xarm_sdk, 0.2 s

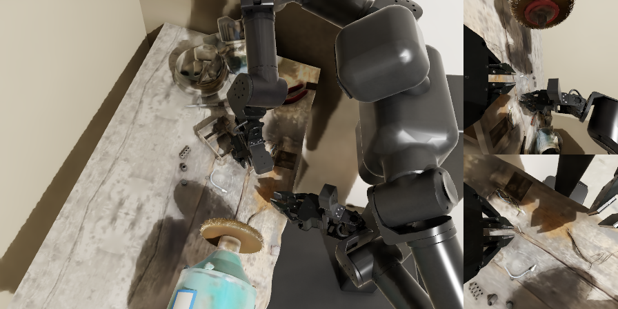R 325 -64 27, 0 0 -100, 91 41 0, 13. L 236 81 78, 89 -41 -21, -42 -91 -1, 16. Camera 309 636 1149, 5 -54 -84, -100 -8 0
right.set_servo_cartesian([325.4, -64.5, 26.9, -179.8, -0.1, 114.3])
right.set_gripper_position(105)
left.set_servo_cartesian([236.4, 81.1, 78.3, -178.3, -78.0, -26.8])
left.set_gripper_position(128)

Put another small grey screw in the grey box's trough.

right.set_servo_cartesian([326.0, -65.4, 19.1, -179.9, 0.0, 114.5])
right.set_gripper_position(106)
left.set_servo_cartesian([236.5, 81.1, 78.4, -178.4, -77.9, -26.8])
left.set_gripper_position(129)
